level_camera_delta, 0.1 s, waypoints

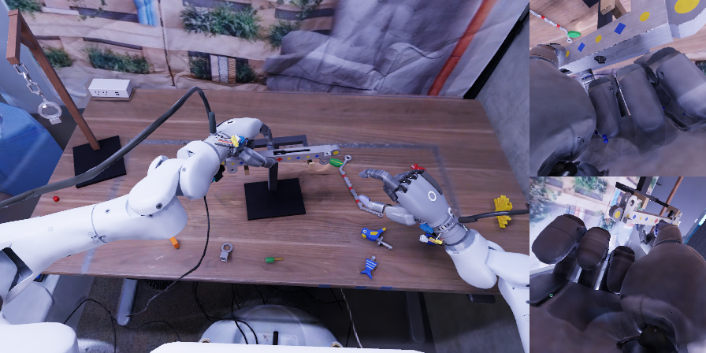R 218 621 414, -76 37 53, 6 86 -51, 41, tips -52 -139 241, -50 -191 241, -19 -135 143, 4 -133 146, 21 -137 140. L 16 618 496, 34 94 4, -12 0 99, 18, tips -77 153 214, -79 181 216, -35 141 113, -14 141 109, 7 145 107. Camera 881, 0 81 58, 100 0 0

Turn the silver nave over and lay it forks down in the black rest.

R500500500500500500499i500499500 L500492502501500500482t500499500i500500500
